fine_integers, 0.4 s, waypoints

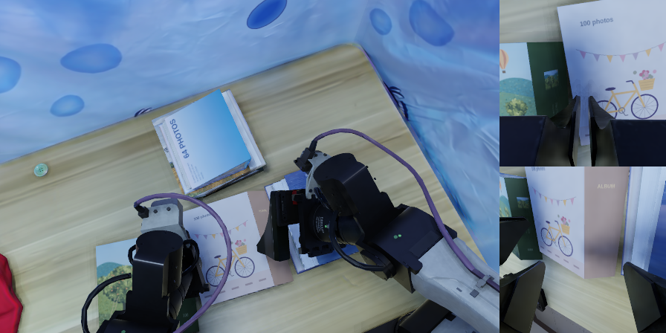R 221 -84 86, 41 48 -77, -9 -82 -56, 87. L 250 70 52, 52 -30 -80, -25 -95 20, 9. Camera 149 -2 762, 30 -11 -95, -38 -93 -1
22118,-8410,8565,-25109,2862,-5062,8664,25019,7032,5183,27378,-2613,8401,903

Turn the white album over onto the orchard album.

22141,-8188,6352,-25116,2857,-5113,8700,24297,7591,1916,27386,-2595,8351,852
